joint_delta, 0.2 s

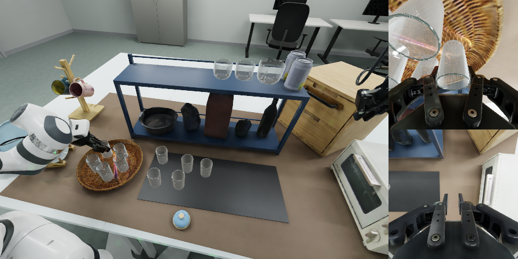R joints 6 -31 -4 -120 -2 103 1, 438 -373 405, 26 2 -97, 5 -100 0, 22. L joints -13 -23 37 -160 -25 156 80, 421 532 77, 44 -24 -87, 51 86 1, 51. Camera -36 26 700, 72 13 -68, 19 -98 2

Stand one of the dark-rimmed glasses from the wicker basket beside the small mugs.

R500500500500500500500501 L561456450516558434433459
